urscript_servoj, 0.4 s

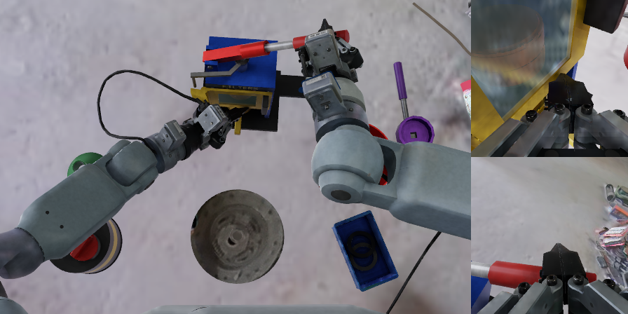R joints -14 42 -49 124 73 -31 72, 530 -125 424, 89 -1 -46, 20 -89 40, 0. L joints 42 -54 36 -72 -34 -9 12, 468 3 121, 50 -73 -46, -82 -57 0, 0. Camera 127 26 1329, 19 0 -98, 0 -100 0
servoj([-0.2459, 0.7380, -0.8630, 2.1725, 1.2740, -0.5439, 1.2627]) # right
rq_move(255) # right
servoj([0.7315, -0.9422, 0.6256, -1.2599, -0.5931, -0.1572, 0.2142]) # left
rq_move(255) # left

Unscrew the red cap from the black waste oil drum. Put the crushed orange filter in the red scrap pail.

servoj([-0.3865, 0.7586, -0.9560, 2.2200, 1.1471, -0.3666, 1.2760]) # right
rq_move(128) # right
servoj([0.7480, -0.8607, 0.6463, -1.2909, -0.5792, -0.2346, 0.3057]) # left
